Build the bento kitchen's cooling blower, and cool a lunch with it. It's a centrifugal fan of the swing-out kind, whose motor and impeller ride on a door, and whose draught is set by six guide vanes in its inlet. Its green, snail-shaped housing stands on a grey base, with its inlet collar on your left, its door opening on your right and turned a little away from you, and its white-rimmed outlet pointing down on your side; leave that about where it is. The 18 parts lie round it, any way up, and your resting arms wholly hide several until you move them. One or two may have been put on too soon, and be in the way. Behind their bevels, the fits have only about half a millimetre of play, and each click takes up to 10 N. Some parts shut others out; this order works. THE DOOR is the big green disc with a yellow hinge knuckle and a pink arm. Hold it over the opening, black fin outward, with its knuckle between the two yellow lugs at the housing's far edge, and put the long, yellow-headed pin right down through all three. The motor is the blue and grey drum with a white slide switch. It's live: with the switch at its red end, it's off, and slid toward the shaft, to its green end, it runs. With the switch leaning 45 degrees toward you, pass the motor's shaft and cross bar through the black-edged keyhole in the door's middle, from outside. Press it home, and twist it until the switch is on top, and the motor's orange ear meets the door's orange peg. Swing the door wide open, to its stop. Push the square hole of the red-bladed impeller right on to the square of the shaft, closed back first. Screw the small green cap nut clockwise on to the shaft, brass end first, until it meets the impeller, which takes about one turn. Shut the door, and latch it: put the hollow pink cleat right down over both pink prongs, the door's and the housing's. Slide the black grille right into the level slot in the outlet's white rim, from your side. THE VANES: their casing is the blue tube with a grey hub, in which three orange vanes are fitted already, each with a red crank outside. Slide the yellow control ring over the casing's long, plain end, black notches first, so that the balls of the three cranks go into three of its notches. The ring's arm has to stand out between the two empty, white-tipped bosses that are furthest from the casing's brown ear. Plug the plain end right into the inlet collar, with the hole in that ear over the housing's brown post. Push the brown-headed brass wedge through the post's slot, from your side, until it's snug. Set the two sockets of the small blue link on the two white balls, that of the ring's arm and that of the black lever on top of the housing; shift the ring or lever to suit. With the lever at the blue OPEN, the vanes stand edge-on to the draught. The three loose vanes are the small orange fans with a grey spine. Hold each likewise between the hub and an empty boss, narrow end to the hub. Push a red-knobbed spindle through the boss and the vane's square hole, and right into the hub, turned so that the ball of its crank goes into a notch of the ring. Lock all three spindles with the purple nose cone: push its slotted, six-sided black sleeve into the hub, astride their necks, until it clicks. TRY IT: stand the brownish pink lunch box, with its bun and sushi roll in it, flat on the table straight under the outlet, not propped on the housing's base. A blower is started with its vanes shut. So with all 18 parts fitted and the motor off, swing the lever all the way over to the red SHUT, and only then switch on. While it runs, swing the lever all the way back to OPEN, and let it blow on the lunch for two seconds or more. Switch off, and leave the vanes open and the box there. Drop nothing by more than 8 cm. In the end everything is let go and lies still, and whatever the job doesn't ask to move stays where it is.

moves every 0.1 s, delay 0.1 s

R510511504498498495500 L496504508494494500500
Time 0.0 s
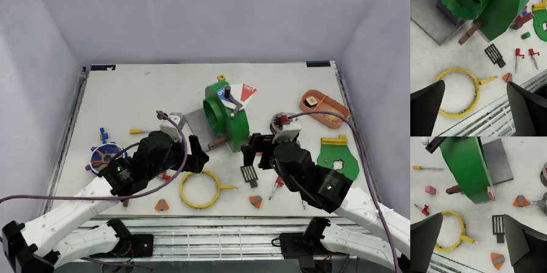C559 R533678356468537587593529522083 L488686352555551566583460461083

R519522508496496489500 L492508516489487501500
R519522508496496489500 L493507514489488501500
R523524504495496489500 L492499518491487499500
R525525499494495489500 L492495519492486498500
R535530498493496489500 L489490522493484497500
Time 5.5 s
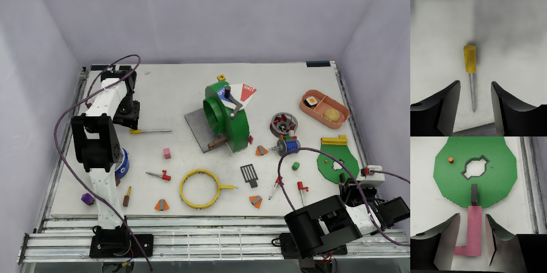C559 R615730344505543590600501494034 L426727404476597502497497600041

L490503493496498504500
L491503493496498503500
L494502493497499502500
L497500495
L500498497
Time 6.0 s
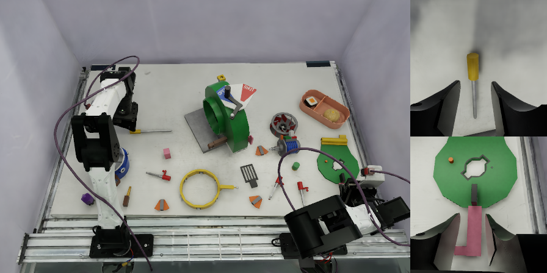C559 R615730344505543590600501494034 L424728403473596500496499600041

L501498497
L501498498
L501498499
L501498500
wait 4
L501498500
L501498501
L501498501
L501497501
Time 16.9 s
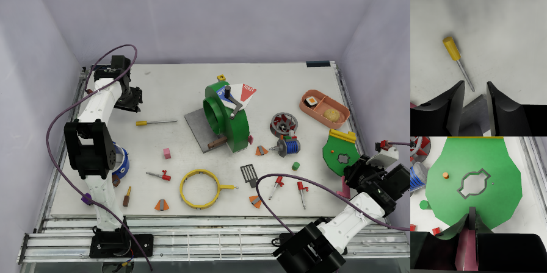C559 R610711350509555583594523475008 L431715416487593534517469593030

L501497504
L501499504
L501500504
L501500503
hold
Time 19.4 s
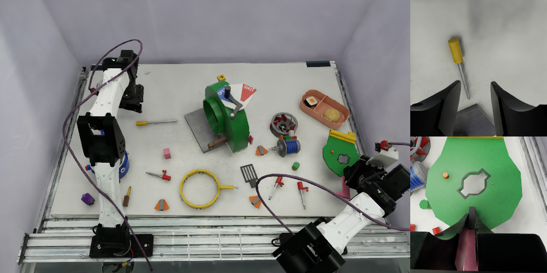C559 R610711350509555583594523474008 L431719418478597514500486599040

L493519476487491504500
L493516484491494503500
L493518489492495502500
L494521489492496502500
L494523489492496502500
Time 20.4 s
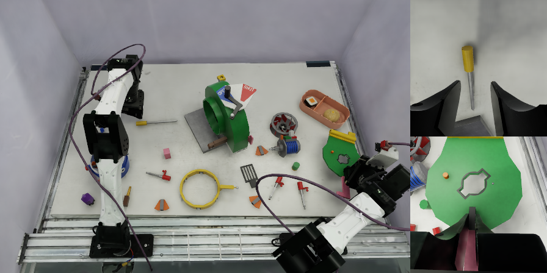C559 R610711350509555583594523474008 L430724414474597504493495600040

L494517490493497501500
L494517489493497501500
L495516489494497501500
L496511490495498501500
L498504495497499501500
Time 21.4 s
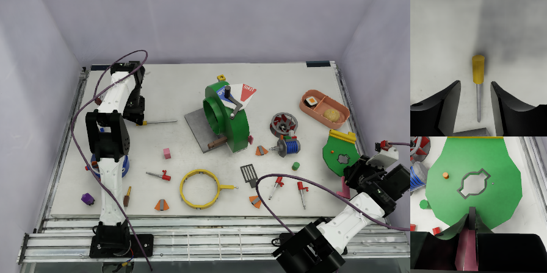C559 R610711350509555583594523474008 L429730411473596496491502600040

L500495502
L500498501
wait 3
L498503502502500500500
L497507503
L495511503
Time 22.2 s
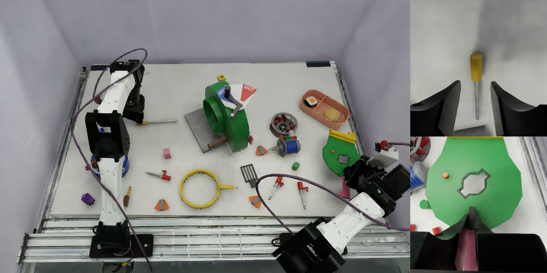C559 R610711350509555583594523474008 L429729412473596497491501600040

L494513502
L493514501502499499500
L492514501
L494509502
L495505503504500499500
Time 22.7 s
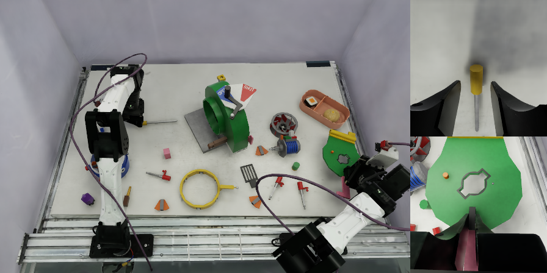C559 R610711350509555583594523474008 L428735411473596495489502599040

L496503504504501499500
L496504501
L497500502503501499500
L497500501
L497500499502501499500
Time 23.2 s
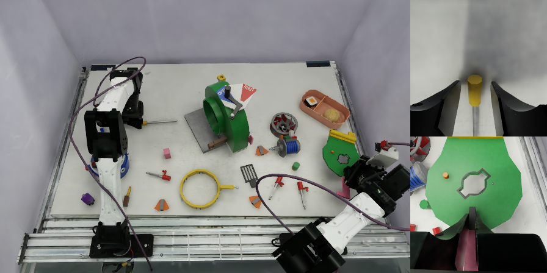C559 R610711350509555583594523474008 L426738412473596496489501599040

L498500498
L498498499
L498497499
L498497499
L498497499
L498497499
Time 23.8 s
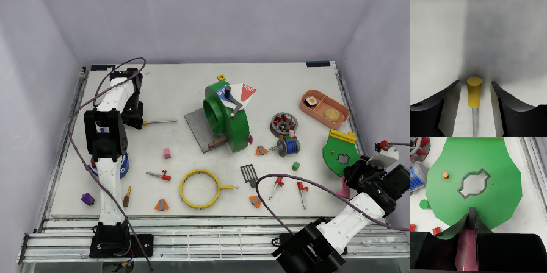C559 R610711350509555583594523474008 L426739412473596496489500599040

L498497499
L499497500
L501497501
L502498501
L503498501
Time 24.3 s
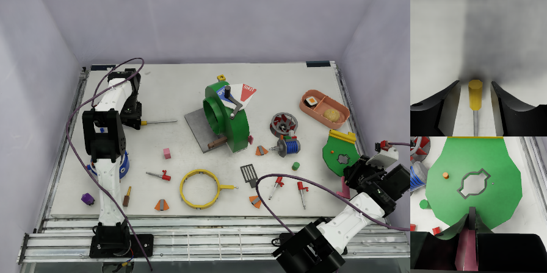C559 R610711350509555583594523474008 L425739411473596497489500599040

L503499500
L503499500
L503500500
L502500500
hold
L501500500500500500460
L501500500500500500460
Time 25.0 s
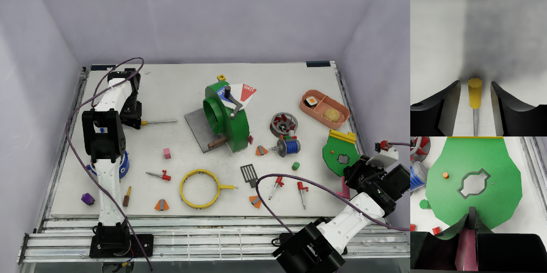C559 R610711350509555583594523474008 L425738411474596498489500599034

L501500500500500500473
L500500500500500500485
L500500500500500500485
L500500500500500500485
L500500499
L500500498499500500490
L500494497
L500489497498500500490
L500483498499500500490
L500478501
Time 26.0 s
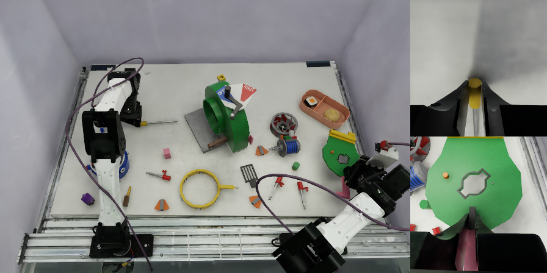C559 R610711350509555583594523474008 L425738411474596497489501599016

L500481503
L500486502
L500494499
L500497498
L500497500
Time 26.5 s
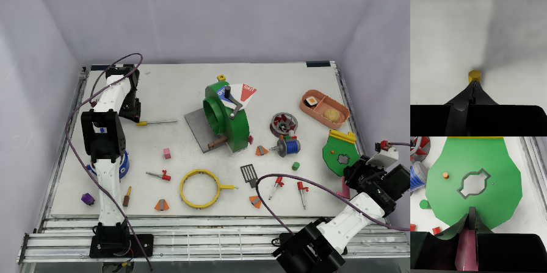C559 R610711350509555583594523474008 L425734411474596497489500599000

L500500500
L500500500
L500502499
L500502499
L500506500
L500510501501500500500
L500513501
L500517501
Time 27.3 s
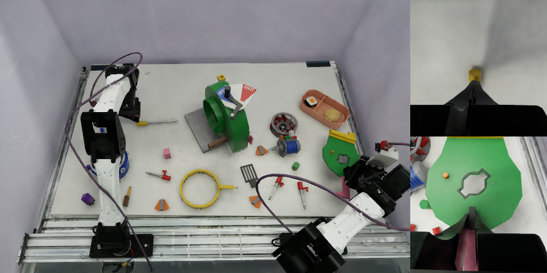C559 R610711350509555583594523474008 L425733411474596497489500599000

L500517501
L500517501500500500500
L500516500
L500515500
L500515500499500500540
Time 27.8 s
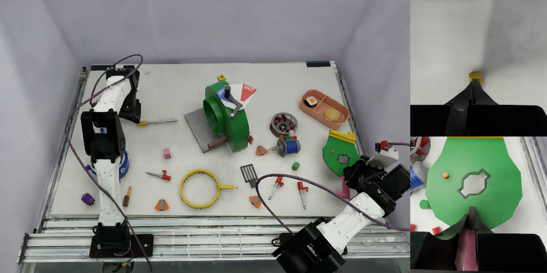C559 R610711350509555583594523474008 L425735411474596497489500599000

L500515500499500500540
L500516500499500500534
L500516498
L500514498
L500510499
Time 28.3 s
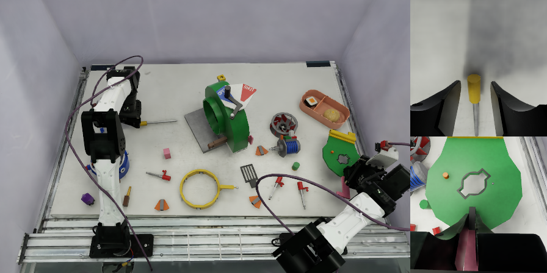C559 R610711350509555583594523474008 L425737411474596498489499599040

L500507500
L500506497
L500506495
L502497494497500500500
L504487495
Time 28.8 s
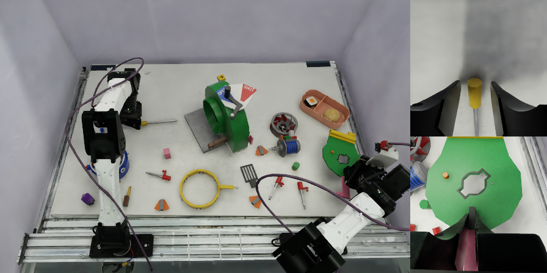C559 R610711350509555583594523474008 L425738411474596497489500599040

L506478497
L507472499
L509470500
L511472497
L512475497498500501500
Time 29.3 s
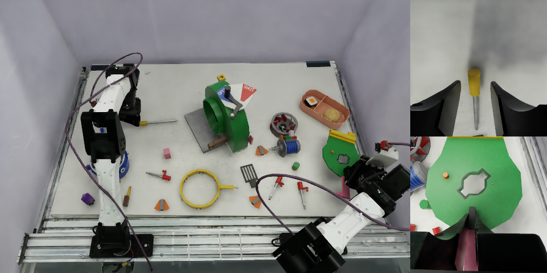C559 R610711350509555583594523474008 L426732412474597498490499599040

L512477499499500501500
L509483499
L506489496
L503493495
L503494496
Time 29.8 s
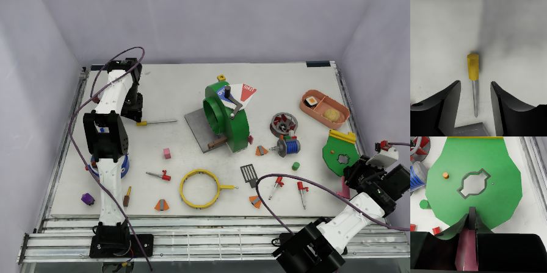C559 R610711350509555583594523474008 L428727412474597498490499600040

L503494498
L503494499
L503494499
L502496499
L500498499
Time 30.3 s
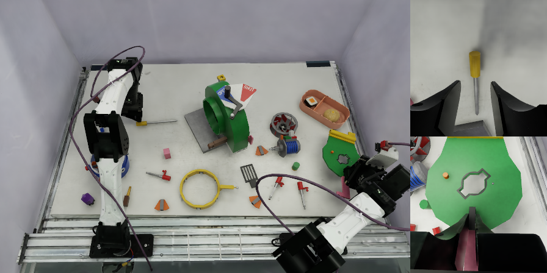C559 R610711350509555583594523474008 L429726412474596497490500599040

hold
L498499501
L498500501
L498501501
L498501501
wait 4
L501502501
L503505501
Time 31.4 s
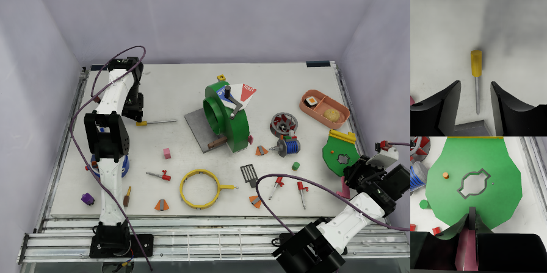C559 R610711350509555583594523474008 L429725411473596497490500599040

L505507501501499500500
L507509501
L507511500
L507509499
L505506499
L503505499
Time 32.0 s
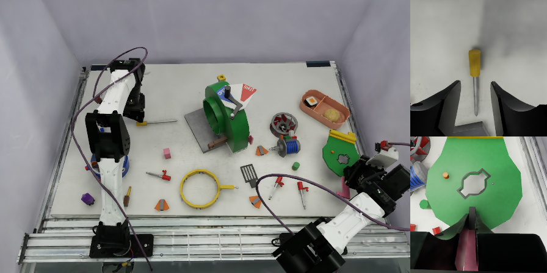C559 R610711350509555583594523474008 L430727412473596498489499599040

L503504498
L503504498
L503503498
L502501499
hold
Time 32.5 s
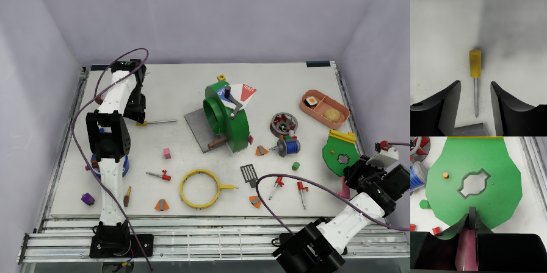C559 R610711350509555583594523474008 L431728412473596497489500599040

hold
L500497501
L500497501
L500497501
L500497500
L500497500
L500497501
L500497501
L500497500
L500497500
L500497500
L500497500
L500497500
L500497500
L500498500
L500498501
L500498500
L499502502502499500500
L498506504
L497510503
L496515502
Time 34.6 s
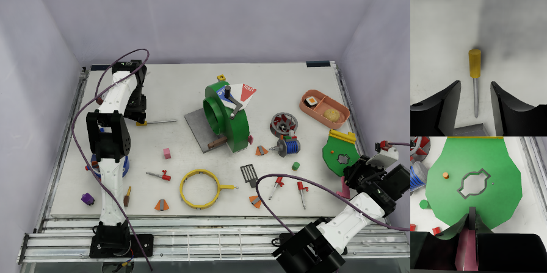C559 R610711350509555583594523474008 L431729412473596498489499599040

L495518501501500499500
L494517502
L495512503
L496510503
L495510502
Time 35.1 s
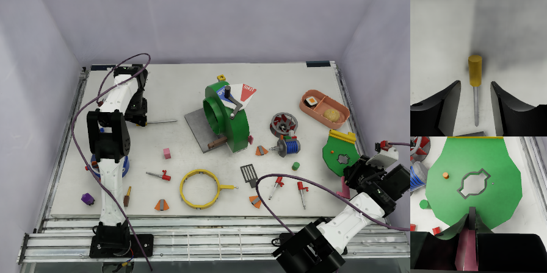C559 R610711350509555583594523474008 L431734412473596498489499599040

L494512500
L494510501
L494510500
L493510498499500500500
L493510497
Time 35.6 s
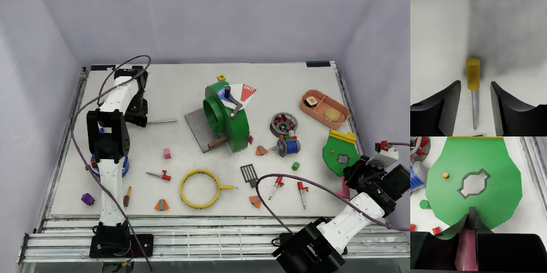C559 R610711350509555583594523474008 L431736412473596499488497599040

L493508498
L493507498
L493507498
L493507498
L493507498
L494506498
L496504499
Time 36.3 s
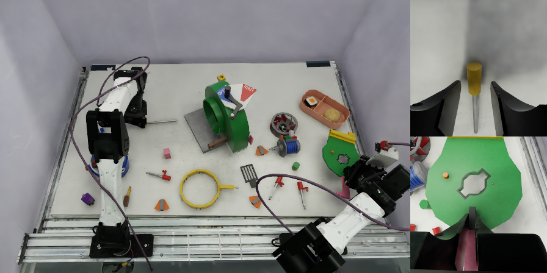C559 R610711350509555583594523474008 L430737412473596498488498599040

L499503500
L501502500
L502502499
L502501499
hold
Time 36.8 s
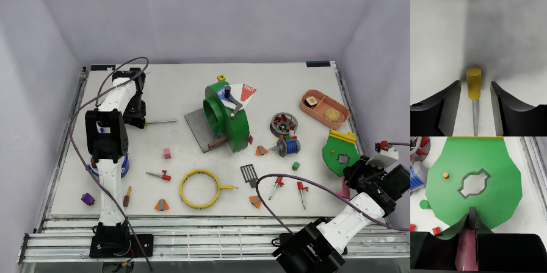C559 R610711350509555583594523474008 L429738412473596498488498599040

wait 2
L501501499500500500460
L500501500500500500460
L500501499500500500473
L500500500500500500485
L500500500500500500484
